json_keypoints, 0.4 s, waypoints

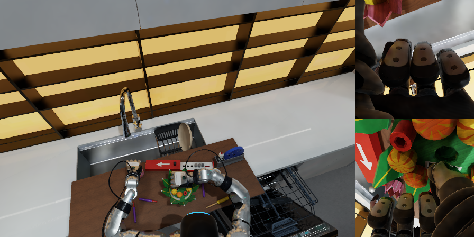R 255 70 133, -1 7 -100, 5 -100 -7, 2, tips 16 -98 138, 12 -110 135, 12 -90 92, 28 -90 92, 44 -95 87. L 350 298 85, 1 17 -99, 100 7 2, 65, tips -14 73 140, -15 158 134, 0 97 84, 14 99 85, 28 102 82. Camera -56 61 1038, 63 1 -78, 1 -100 -1
{"right": {"points": [256.3, 62.2, 253.0, 254.1, 81.5, 134.0, 255.2, 59.2, 132.5], "thumb": [16.1, -98.2, 138.0], "index": [11.5, -110.5, 135.1], "middle": [11.7, -90.4, 92.2], "ring": [28.1, -90.2, 92.3], "little": [43.8, -94.5, 87.3]}, "left": {"points": [349.1, 277.6, 202.9, 392.9, 301.0, 85.6, 307.9, 294.8, 83.6], "thumb": [-13.7, 73.3, 139.8], "index": [-15.1, 157.5, 134.2], "middle": [0.2, 97.0, 84.1], "ring": [13.6, 98.6, 84.7], "little": [28.4, 101.7, 81.8]}}

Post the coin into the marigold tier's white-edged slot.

{"right": {"points": [256.5, 62.9, 252.0, 254.3, 87.5, 133.4, 255.9, 54.2, 131.1], "thumb": [16.0, -97.9, 138.2], "index": [11.5, -110.6, 135.2]}, "left": {"points": [349.1, 277.9, 202.7, 394.4, 301.3, 85.4, 306.3, 294.8, 83.4], "thumb": [-13.6, 73.7, 139.7], "index": [-15.0, 157.1, 134.3]}}
